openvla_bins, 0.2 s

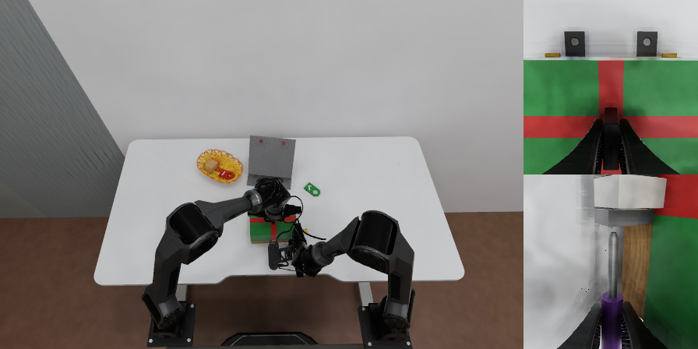R 109 233 1042, -3 5 100, -4 -100 5, 11. L 37 137 1023, -1 39 92, 100 -4 3, 10. Camera 1027, 0 -54 -84

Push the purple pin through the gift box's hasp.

122 128 128 128 127 129 0 128 128 128 128 128 128 0
